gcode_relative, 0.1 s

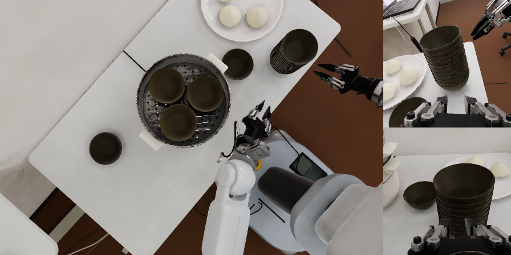R 348 -316 182, 82 11 -56, 10 -99 -5, 28. L 395 -103 198, 17 -82 -55, -97 -2 -26, 27. Camera 482 159 1201, 4 -5 -100, -73 -68 0

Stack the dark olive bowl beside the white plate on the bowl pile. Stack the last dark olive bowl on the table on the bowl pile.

T1 G91 G1 X4.3 Y15.9 Z-7.6 A-1.6 B-0.2 C2.7 S28.4
T2 G91 G1 X1.5 Y26.5 Z-4.1 A0.1 B0.4 C2.4 S28.0
